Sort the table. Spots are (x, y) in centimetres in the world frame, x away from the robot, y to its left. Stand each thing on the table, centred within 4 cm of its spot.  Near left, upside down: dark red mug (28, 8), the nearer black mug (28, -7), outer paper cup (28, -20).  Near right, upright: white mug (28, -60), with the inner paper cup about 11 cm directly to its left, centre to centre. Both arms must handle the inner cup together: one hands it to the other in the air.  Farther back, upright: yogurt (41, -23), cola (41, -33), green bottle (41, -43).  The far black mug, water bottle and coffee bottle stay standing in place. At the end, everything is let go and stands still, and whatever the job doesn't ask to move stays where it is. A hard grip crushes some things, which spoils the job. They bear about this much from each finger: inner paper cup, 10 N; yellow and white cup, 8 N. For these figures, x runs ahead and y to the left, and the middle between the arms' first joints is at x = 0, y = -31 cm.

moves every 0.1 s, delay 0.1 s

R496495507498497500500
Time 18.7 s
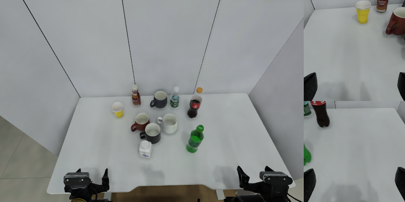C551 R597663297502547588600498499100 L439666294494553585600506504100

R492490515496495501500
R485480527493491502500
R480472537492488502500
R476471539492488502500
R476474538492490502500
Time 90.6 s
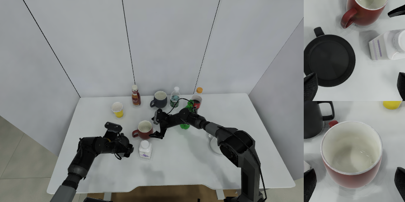C551 R495694358424565510513501599098 L463676324527589535593485466099

R481505502
R483503501
R485502501
R487501501
R488500501
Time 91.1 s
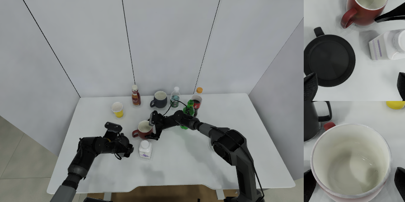C551 R490698359424565509513500599098 L463676324527589535593485466099

R488500500
R488500500
R489499500
R491497500
R493496500
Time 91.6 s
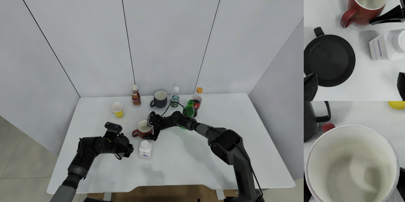C551 R487700359424565509512500599098 L463676324527589535593485466099

R495495500501500501480
R495495500501500501480
R495495500501500501488
R495495500501500501487
R495495500501500501487
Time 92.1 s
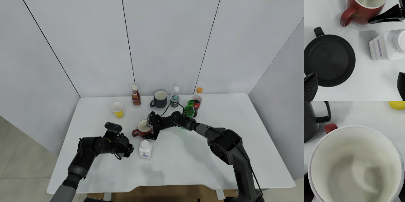C551 R487700359424565509512500599092 L463676324527589535593485466099

R495495500
R496495500
R496496500
R497496500
R498496500
R498496500
R498496500
R498496500
R498496500
R498496500
R499496500
R499496500
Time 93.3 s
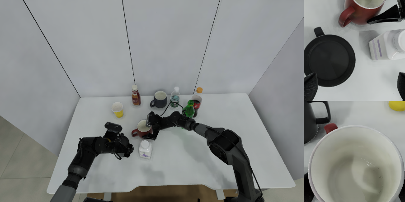C551 R486700359424565510512499599092 L463676324527589535593485466099

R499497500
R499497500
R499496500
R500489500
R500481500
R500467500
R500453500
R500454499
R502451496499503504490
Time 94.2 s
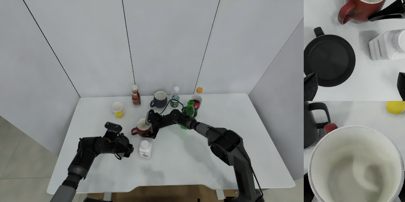C551 R486695359425566510514500599092 L463676324527589535593485466099

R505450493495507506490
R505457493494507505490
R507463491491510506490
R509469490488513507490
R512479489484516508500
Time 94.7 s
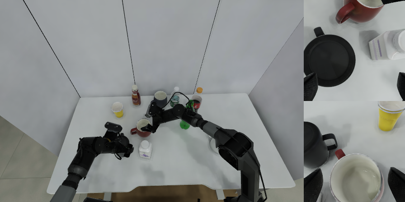C551 R487678358422561513523509597080 L463676324527590535593485466099

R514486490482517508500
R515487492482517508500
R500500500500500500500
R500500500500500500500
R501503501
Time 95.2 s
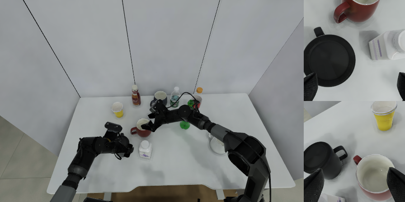C551 R489671355419556516536527589079 L463676324527589535593485466099

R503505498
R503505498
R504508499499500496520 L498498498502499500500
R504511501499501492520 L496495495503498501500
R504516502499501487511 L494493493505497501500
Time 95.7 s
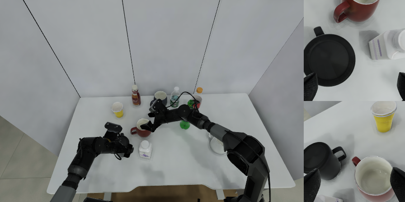C551 R489671355419556517537526589092 L463676323527589536593486466099

R504521504499501483500 L492492494506497501500
R505527504498502479500 L494494496504498501500
R506529504497503477500 L496496499503499501500
R506524502498502482500 L498498500
R507521502499503483500 L498498500
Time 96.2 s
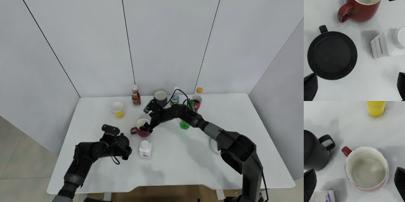C551 R489676357434572519544518588098 L461674321526588540594488467099

R507519502499503483500 L498498501
R507518502499503483500 L499498501
R507518501500503484500 L499498501
R507518501500504484500 L498498501
R506515500500503486500 L499498501
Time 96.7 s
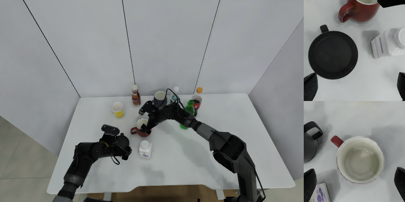C551 R489681358449584521550509586098 L461674321525588540594488468099

R506514500500503487500 L499498501
R507513500500503488500 L499498501
R506511500500502491500 L499498501
R506509501500502494500 L499498501
R506507502500501496500
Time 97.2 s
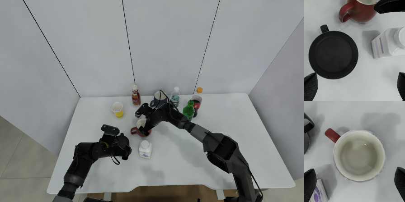C551 R489684357461589523553502585098 L461674321525588540594488468099

R505506502500501497500
R505506502500500497500
R505506502500500497500
R505506502500500497500
R505505501500500497500
R506505501500500497500
R506506501500500497500
R505506501500500497500
R505506501500500497500
R505506501500500497500
R504513504501499496500
R502520507501498495500
R498529510501497496500
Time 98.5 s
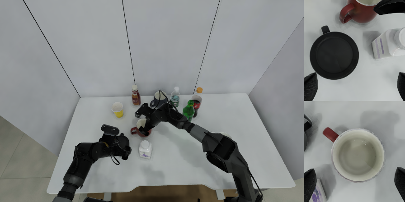C551 R489686358462590523554501584098 L461674321525588541594489468099

R495531511502497497500
R494528511502497498500
R494522511502498499500
R495518509
R496514508
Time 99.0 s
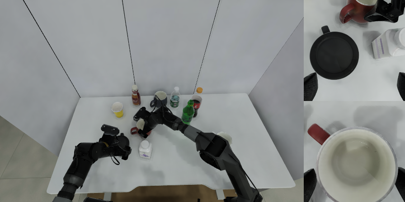C551 R487697360465591522551500586098 L461674321525588541594489468099

R496512507
R497510506
R497509505
R498509505
R497509505
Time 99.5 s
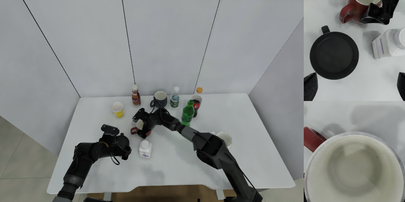C551 R485701361465591522551500586098 L461674321525588541594489468099

R498508504
R499506504
R500503503
R500502503502499499481
R500501503502499499481
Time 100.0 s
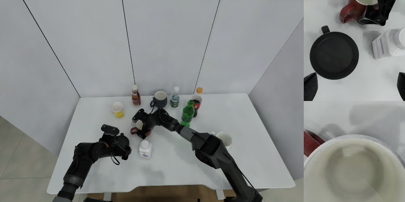C551 R484703362465591522551500586095 L461674321525588541594489468099

R501502502502500499488
R501502502501500499488
R501502502501500500488
R501502502
R501502503
R501502502
R501502502
R501502503
R501502503
R501502502
R501502502
R502502502
R501502503
R501502502
R501502502
R501502503
R502497502
R502493502
R502486502
R502479502
R501475503
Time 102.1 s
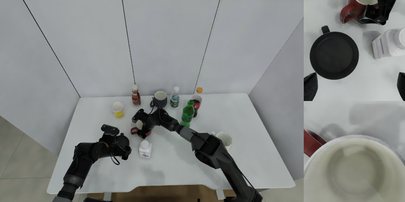C551 R485703361466592521551499586093 L461674321525588541594489468099

R500472504
R500477505503500502490
R500482505503500501490
R500485505503500502490
R500486505504500502490
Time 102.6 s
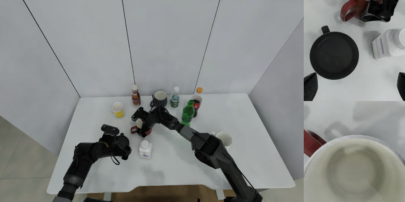C551 R485699361467592520550500586093 L461674321525588541594489468099

R499487505504500502490
R499487505503500502490
R499487505503500502490
R499487505504500502490
R499487505503500502490
R499488505503500502490
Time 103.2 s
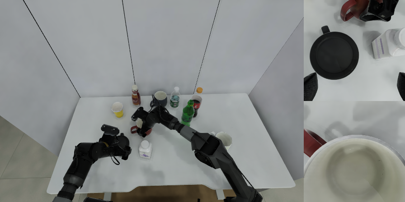C551 R485699361467592520550500586093 L461674321525588541594489468099

R499488505503500502490
R499488505503500502490
R499488505503500502490
R499488505503501502490
R499480504503501502490
R500473504504500502490
R500459504504500503490
R500449503505500504490
R500455504505501504490
R503454501504504509490
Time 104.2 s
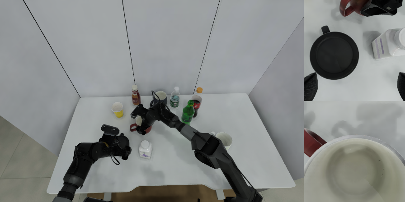C551 R485691361466592520550499586093 L461674321525588541594489468099

R506449499503507514490
R506455500503507513490
R507457499499509515490
R511462498494512516490
R515466496490515517490
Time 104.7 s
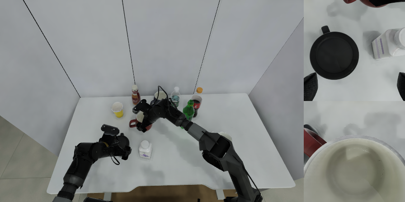C551 R487679359458588521556507583093 L461674321525588541594489468099

R516466495489516518490
R515466495489516518490
R515466495489516518490
R515467494489516518490
R515467494488517517490
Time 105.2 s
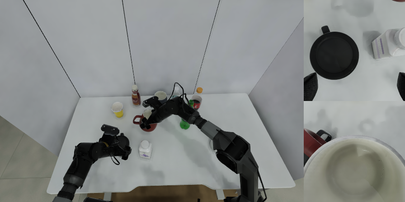C551 R493672355447583514568533566093 L461674321525588541594489468099

R515468494488517517490
R516468494488517517490
R517469494489516517490
R517469494489516517490
R517469494488517517490 L506499501501498497500
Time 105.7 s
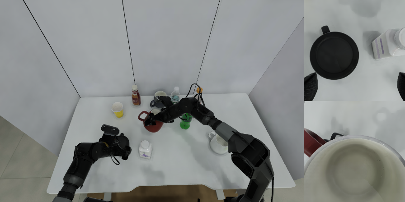C551 R500665350436576510572556541093 L461674321525588541594489468099

R518469493488517517490 L512497503502497494500
R519469493488517517490 L521495506504494490500
R519470493488517517490 L527494508505492486500
R520470494488517517490 L534492510507490482500
R521471494488517517490 L537491511507489479500
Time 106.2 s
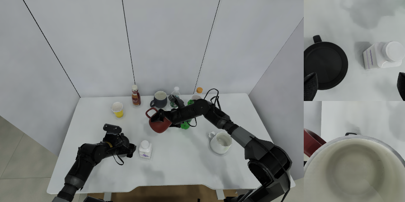C551 R507657346425565510566574512093 L468671324531582548594481472099

R523472494487516517490 L537490512507489478500
R524474494487516516490 L536489512507489477500
R524476494487516516490 L534489512507490477500
R525477492487516516490 L533490513507491477500
R525479489486516516490 L531491513506492478500
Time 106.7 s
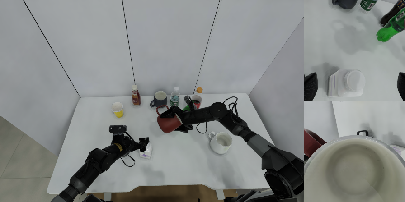C551 R516651343417554515551584482093 L483666329546563563587455481099

R525482488486515516490 L530492512505493477500
R523486484486515516490 L527494509504495477500
R521489481485515515490 L524495506504497477500
R516492479486514514490 L520496502502499477500
R513494480486514513490 L518495498501500475500
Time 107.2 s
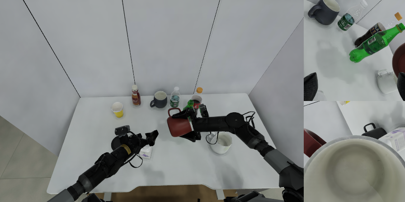C551 R525649336412543521530584455093 L494661333557539572570431482099

R508495483488512512490 L515494494499502475500
R505495485489511511490 L514493490499505476500
R502494488492509509490 L513492488499507477500
R500493490494507507490 L511492487498508477500
R500493493497504505490 L512491486498509478500
